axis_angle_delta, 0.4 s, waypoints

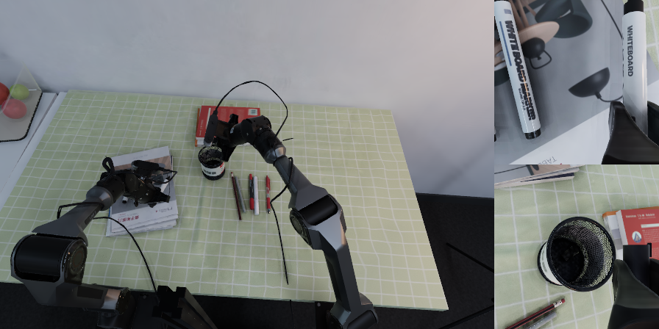R 463 79 180, 38 51 -77, 92 -13 36, 17. L 304 261 75, 30 -14 -94, -20 -98 8, 14. Camera -98 -43 910, 55 3 -83, 8 -100 2

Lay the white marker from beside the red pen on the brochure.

right position: 0.2 2.2 -4.9; rotation: 0.31 0.86 -0.40 10.2; gripper: 0.0
left position: 2.7 3.4 -0.2; rotation: 0.27 -0.45 0.85 13.1; gripper: 0.0
